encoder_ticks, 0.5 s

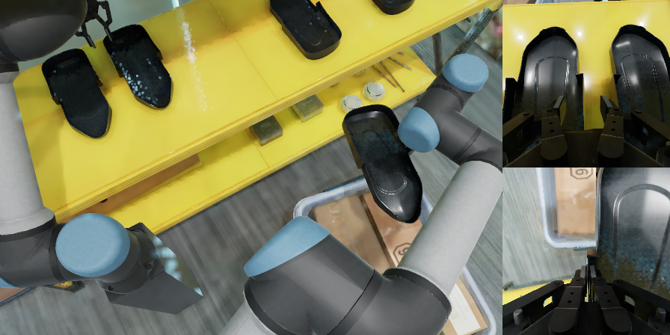R joints -161 -33 46 -104 -90 121, 750 152 124, 1 0 -100, -98 20 -1, 3. L joints -114 -38 58 -72 -105 163, 195 859 113, 0 -65 -76, -100 3 -2, 42. Camera 186 -28 1004, 19 33 -92, 87 -50 0
220,1674,2575,868,1023,3423,3,754,1610,2710,1231,851,3904,42

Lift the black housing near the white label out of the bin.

224,1680,2561,882,1024,3434,0,754,1610,2710,1231,851,3904,42
